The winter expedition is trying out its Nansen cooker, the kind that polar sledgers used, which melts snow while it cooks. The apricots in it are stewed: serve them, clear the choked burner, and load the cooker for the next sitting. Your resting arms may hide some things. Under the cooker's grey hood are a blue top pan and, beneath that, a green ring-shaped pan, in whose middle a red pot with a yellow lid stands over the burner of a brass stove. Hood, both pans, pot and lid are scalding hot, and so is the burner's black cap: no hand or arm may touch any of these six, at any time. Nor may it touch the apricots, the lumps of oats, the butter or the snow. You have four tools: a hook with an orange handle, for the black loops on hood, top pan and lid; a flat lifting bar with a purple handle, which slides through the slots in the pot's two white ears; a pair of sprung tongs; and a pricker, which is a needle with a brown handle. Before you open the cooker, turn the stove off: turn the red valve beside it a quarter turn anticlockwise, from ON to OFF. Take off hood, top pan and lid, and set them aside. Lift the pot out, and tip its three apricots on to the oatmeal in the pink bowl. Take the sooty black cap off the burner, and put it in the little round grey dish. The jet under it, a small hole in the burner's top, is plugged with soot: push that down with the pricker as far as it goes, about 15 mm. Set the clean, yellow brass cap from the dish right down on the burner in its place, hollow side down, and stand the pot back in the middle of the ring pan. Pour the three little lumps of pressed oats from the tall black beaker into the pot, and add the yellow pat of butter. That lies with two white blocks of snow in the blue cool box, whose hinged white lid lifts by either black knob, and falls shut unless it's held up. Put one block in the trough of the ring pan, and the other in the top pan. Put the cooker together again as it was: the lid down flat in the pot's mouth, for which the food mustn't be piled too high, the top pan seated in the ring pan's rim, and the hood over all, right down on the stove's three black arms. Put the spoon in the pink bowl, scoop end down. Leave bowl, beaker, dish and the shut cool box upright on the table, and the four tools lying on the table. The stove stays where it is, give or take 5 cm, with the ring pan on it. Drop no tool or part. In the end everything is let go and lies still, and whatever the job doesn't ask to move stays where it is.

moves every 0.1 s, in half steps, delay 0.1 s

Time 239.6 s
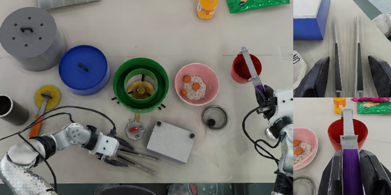C573 R577700318477536590597499525020e570680234 L488730273583547469465500406046e428678266

hold
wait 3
R477486496500496500490 L494480501
R455472493500490500490 L488458503
R434458489500486502490 L490448503
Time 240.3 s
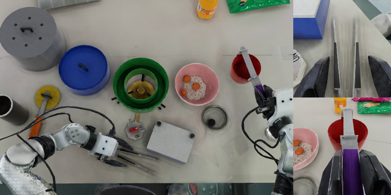C573 R575699318476537590596499527020e570679233 L486729273582548469465500406046e427677265

R428450490502484502490 L494450501
R428454490500484502490 L496454502
R428456490500484502490 L500470502
R428458490500486502490 L504484502
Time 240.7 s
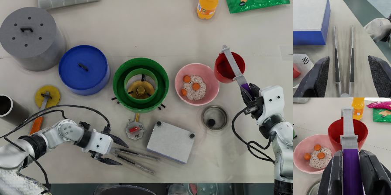C573 R563691316467536587593499536020e571677232 L484721273582548469464500407046e424671264

R430456489500486502490 L504492502
R428462490500484502490 L504492504
R424470488500484500490 L504492504
R426476488500484500490 L504494504
